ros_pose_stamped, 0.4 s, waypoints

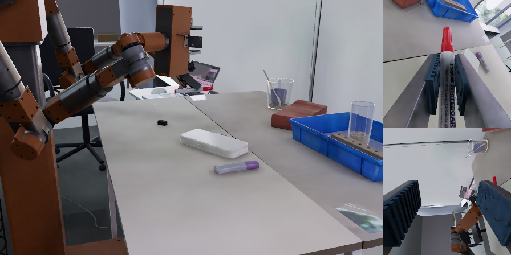R 458 -145 312, 71 70 -5, -8 0 -100, 52. L 532 70 140, 50 -73 -47, -44 -68 58, 13. Camera 144 -1127 401, 28 91 -30, 96 -29 0
right_pose: {position: {x: 0.4577, y: -0.1451, z: 0.3124}, orientation: {x: -0.662, y: 0.297, z: -0.248, w: 0.641}}
right_gripper: {position: 0.0516}
left_pose: {position: {x: 0.5318, y: 0.0705, z: 0.1397}, orientation: {x: 0.852, y: -0.104, z: 0.339, w: 0.384}}
left_gripper: {position: 0.0126}

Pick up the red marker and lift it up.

right_pose: {position: {x: 0.4582, y: -0.1443, z: 0.3103}, orientation: {x: -0.663, y: 0.296, z: -0.244, w: 0.643}}
right_gripper: {position: 0.0509}
left_pose: {position: {x: 0.5130, y: -0.0096, z: 0.2182}, orientation: {x: 0.792, y: 0.087, z: 0.305, w: 0.522}}
left_gripper: {position: 0.0000}
